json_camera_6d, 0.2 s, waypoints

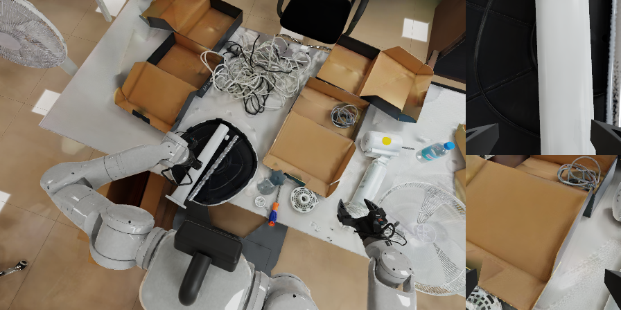R 449 183 887, -1 -61 79, 100 -1 0, 89. L -179 26 1036, 10 17 98, 84 51 -17, 73. Camera 1120, 0 -31 -95
{"right": {"position": [0.449, 0.183, 0.887], "rotation": [-0.006, -0.792, -0.610, 1.000, -0.011, 0.005], "gripper": 0.089}, "left": {"position": [-0.179, 0.026, 1.036], "rotation": [0.529, -0.843, 0.093, 0.843, 0.510, -0.172], "gripper": 0.073}}

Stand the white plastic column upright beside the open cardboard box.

{"right": {"position": [0.449, 0.183, 0.887], "rotation": [-0.006, -0.792, -0.610, 1.000, -0.011, 0.005], "gripper": 0.089}, "left": {"position": [-0.172, 0.031, 1.046], "rotation": [0.517, -0.851, 0.096, 0.852, 0.500, -0.158], "gripper": 0.072}}
